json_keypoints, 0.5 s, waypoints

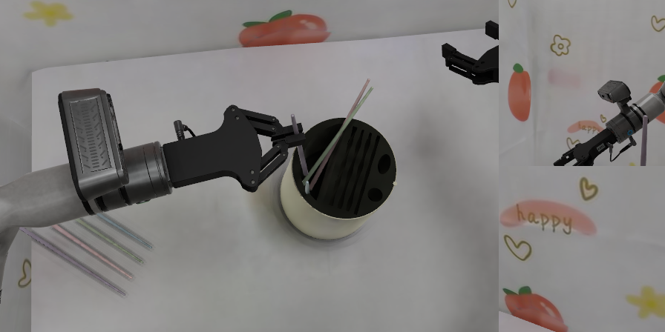R 430 -326 260, 79 21 -58, 27 -96 1, 62. L 326 -47 375, 4 -100 -2, -100 -4 5, 3. Camera 183 34 902, 22 -5 -97, -22 -98 0
{"right": {"points": [335.3, -351.7, 328.7, 419.2, -286.9, 259.1, 440.9, -366.0, 260.0]}, "left": {"points": [321.3, 72.7, 377.6, 313.9, -47.6, 375.5, 337.3, -46.7, 374.4]}}

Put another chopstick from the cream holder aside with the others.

{"left": {"points": [357.4, 116.7, 391.9, 342.1, 2.5, 356.9, 362.0, 1.1, 358.5]}}
